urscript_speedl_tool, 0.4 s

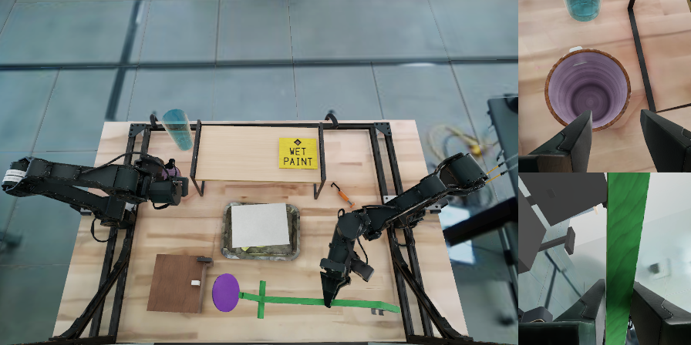R 157 814 36, -32 4 -95, -32 -95 7, 15. L -294 889 383, 11 83 55, 99 -4 -13, 34. Camera 1038, -1 91 42, 100 1 0

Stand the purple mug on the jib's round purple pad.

speedl(in_tool([0.000, 0.000, 0.000, 0.00, 0.00, 0.00]), a=5) # right
rq_move(255) # right
speedl(in_tool([0.000, -0.027, 0.011, 0.04, 0.02, -0.05]), a=5) # left
rq_move(144) # left
